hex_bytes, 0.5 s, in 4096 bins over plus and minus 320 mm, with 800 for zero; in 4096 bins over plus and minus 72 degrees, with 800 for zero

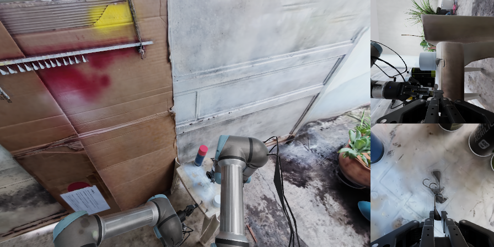R 215 1332 636, -8 100 -6, 95 5 -32, 17. L 81 1346 460, 82 10 56, -6 99 -10, 2. Camera 1371, 0 73 68, 100 0 0

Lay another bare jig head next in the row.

801800803800800800FFF8027FB8038027F87FBFFE
